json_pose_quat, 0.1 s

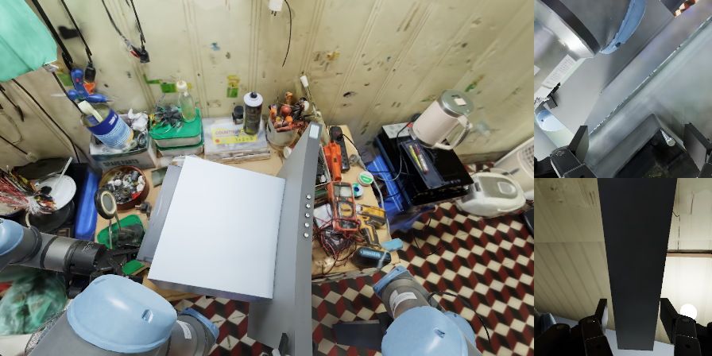R 76 59 410, 83 -40 38, 35 92 19, 52. L 282 360 267, -30 -94 -17, 72 -10 -69, 87. Camera 122 165 979, 46 -16 -87, -17 -98 9
{"right": {"position": [0.076, 0.059, 0.410], "rotation": [0.825, 0.179, 0.527, -0.101], "gripper": 0.052}, "left": {"position": [0.282, 0.360, 0.267], "rotation": [0.157, 0.402, 0.652, -0.624], "gripper": 0.087}}

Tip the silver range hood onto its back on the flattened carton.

{"right": {"position": [0.079, 0.072, 0.405], "rotation": [0.824, 0.166, 0.531, -0.109]}, "left": {"position": [0.284, 0.366, 0.259], "rotation": [0.160, 0.401, 0.648, -0.628]}}
